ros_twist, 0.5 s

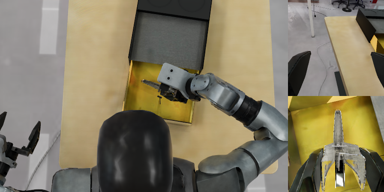R 249 -75 82, 23 51 -83, 91 -42 -1, 44. L 153 285 187, 91 -33 -26, -32 -94 8, 82. Camera 29 0 1027, 20 -1 -98, -4 -100 0

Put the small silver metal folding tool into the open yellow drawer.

right_twist: {linear: {x: 0.001, y: 0.000, z: -0.021}, angular: {x: 0.00, y: 0.00, z: 0.00}}
right_gripper: {position: 0.000}
left_twist: {linear: {x: 0.000, y: 0.000, z: 0.000}, angular: {x: 0.00, y: 0.00, z: 0.00}}
left_gripper: {position: 0.082}
